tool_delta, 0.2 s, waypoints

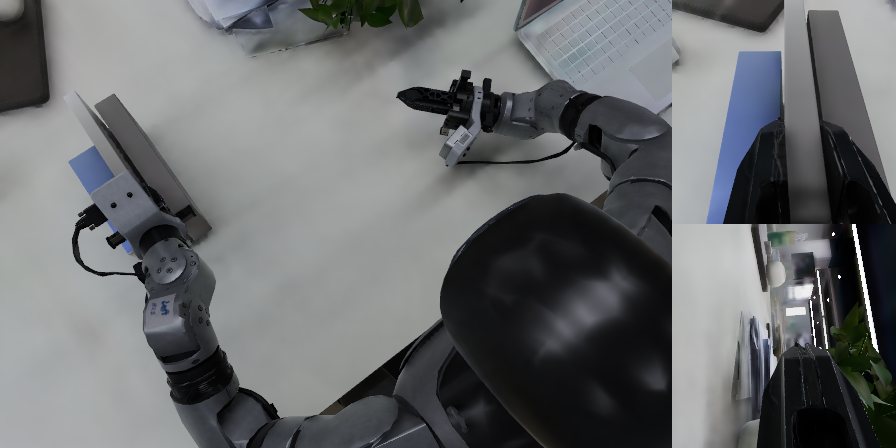R 98 677 363, -98 -2 18, 3 -100 5, 0. L -256 629 200, -52 47 71, 80 0 59, 18. Camera 771, 0 97 25, 100 0 0

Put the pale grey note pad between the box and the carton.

R500500500500499499500 L498501500500501500482
